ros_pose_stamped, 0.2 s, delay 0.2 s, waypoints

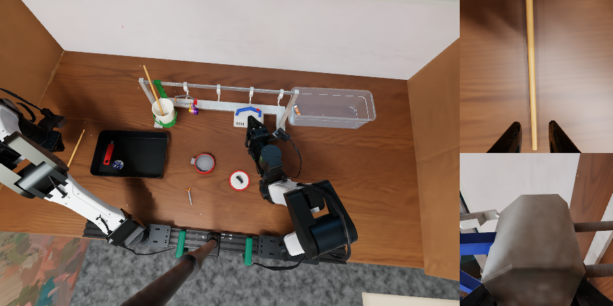R 389 -85 170, 93 36 -11, -11 0 -99, 41. L 258 586 93, 0 1 -100, -9 -100 -1, 18. Camera 17 -44 871, 34 2 -94, 10 -100 1
right_pose: {position: {x: 0.3888, y: -0.0845, z: 0.1699}, orientation: {x: -0.606, y: 0.431, z: -0.367, w: 0.559}}
right_gripper: {position: 0.0407}
left_pose: {position: {x: 0.2581, y: 0.5862, z: 0.0931}, orientation: {x: -0.999, y: 0.046, z: 0.000, w: 0.004}}
left_gripper: {position: 0.0178}

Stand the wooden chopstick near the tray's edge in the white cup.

right_pose: {position: {x: 0.3884, y: -0.0844, z: 0.1692}, orientation: {x: -0.603, y: 0.433, z: -0.367, w: 0.561}}
right_gripper: {position: 0.0000}
left_pose: {position: {x: 0.2560, y: 0.5939, z: 0.0880}, orientation: {x: -0.999, y: 0.039, z: -0.002, w: 0.006}}
left_gripper: {position: 0.0177}
